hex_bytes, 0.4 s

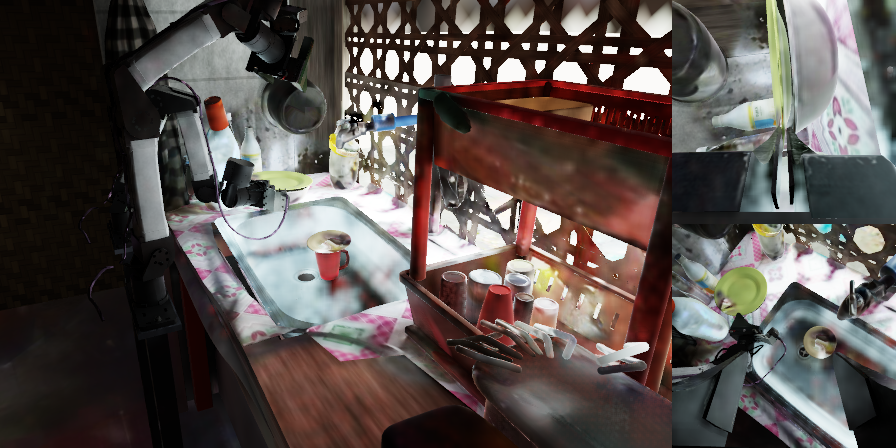R -111 138 1221, 37 43 82, 86 16 -48, 86. L -224 479 1494, 46 18 87, -10 98 -15, 4. Camera 550, 0 37 93, 100 0 0

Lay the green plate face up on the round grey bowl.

800800800800800800010817823816800800800FFF
